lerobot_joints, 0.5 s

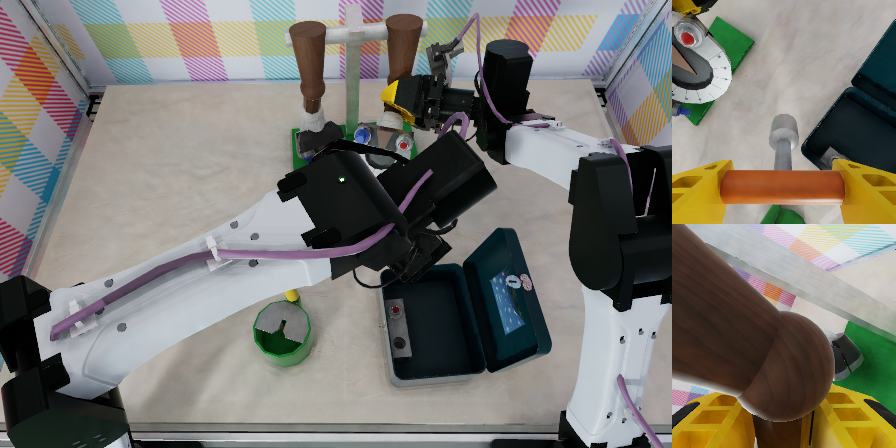R joints 9 128 91 20 -63 48, 531 -79 176, 30 94 -14, 39 -25 -89, 29. L joints -61 110 111 -64 -20 -7, 267 -73 219, 50 -22 -84, -70 -67 -24, 64. Camera 1 -3 701, 49 2 -87, 0 -100 -2
{"right_j1.pos": 9.3, "right_j2.pos": 128.4, "right_j3.pos": 91.4, "right_j4.pos": 20.0, "right_j5.pos": -62.7, "right_j6.pos": 48.3, "right_grip.pos": 31, "left_j1.pos": -61.1, "left_j2.pos": 110.2, "left_j3.pos": 111.4, "left_j4.pos": -63.9, "left_j5.pos": -19.6, "left_j6.pos": -6.5, "left_grip.pos": 68}

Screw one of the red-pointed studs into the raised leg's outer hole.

{"right_j1.pos": 9.3, "right_j2.pos": 128.4, "right_j3.pos": 91.4, "right_j4.pos": 20.0, "right_j5.pos": -62.7, "right_j6.pos": 48.3, "right_grip.pos": 0, "left_j1.pos": -61.1, "left_j2.pos": 117.8, "left_j3.pos": 121.7, "left_j4.pos": -82.0, "left_j5.pos": -3.7, "left_j6.pos": -26.8, "left_grip.pos": 55}
